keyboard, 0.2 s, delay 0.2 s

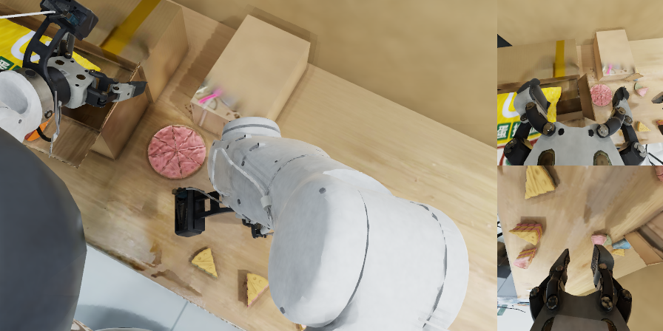R 17 894 273, 4 100 4, -5 -4 100, 42. L -207 750 467, 48 56 68, 82 0 -58, 120. Camera 965, 0 93 37, 100 0 0

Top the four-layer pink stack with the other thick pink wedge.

R> f3 w11 q4 l2 x1
